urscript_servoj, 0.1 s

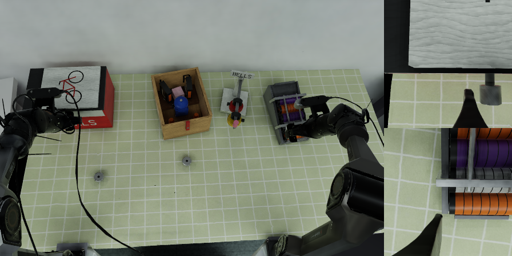R joints -23 100 -62 14 42 -40, 350 -409 87, 27 3 -96, 14 -99 1, 100. L joints 4 95 -60 -5 32 7, 393 325 119, 44 1 -90, 2 -100 0, 43. Camera -1 -7 909, 41 -6 -91, -5 -100 4
servoj([-0.4025, 1.7493, -1.0756, 0.2368, 0.7362, -0.7011]) # right
rq_move(1) # right
servoj([0.0625, 1.6565, -1.0507, -0.0875, 0.5637, 0.1212]) # left
rq_move(145) # left

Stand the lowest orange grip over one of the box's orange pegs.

servoj([-0.4025, 1.7492, -1.0756, 0.2379, 0.7362, -0.7016]) # right
rq_move(0) # right
servoj([0.0631, 1.6081, -1.0458, -0.0793, 0.6170, 0.1147]) # left
rq_move(142) # left
